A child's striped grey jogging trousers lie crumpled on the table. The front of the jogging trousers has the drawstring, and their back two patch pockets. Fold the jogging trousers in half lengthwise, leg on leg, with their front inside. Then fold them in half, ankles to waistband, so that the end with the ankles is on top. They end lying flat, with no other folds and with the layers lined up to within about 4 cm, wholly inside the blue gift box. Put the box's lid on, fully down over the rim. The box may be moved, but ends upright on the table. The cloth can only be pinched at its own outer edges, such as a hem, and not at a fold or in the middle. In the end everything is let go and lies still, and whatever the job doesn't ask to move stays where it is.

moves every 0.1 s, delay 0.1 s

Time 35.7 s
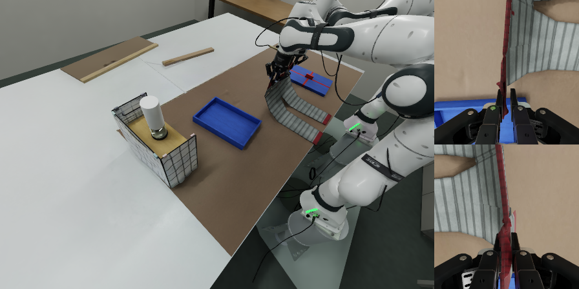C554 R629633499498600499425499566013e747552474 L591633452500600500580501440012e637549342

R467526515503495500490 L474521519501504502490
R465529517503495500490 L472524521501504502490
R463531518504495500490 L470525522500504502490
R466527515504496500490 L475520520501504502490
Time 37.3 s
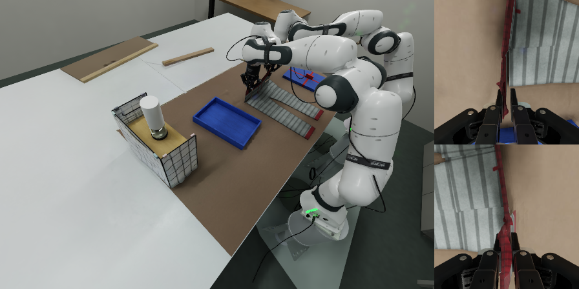C554 R609659517506599490425511566013e719579489 L570660469510599495580489440012e616571366

R484516498502495496490 L492506505497504500490
R484516498502495496490 L493507504497504500490
R485515498503495496490 L494510504497504500490
R486514497503495497490 L495511503497505500490
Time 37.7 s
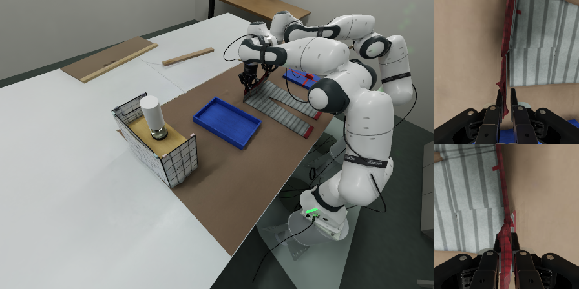C554 R607661518508599487425515565013e715586491 L568660470511599494580487441012e614575369

R488512496504496497490 L496511501497505500490
R490510495504496498490 L498510500497505501490
R491508494505495498490 L499510499498504501490
R493507494505495498490 L499510498498504502490
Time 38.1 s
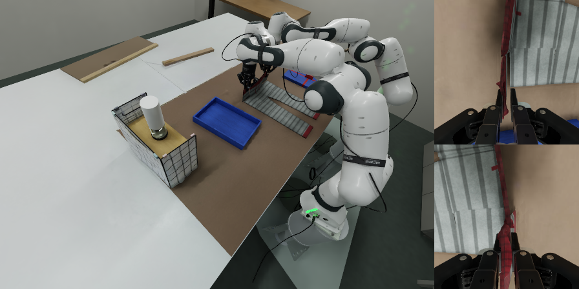C554 R605663519509599486426516565013e713591491 L567661471512599494579486441012e613577370

R494507493505495498490 L500510497498504502490
R494507493505495498490 L499510497498504502490
R494507494504496498490 L499510497498503502490
R496505496503498499490 L498510496498503502490
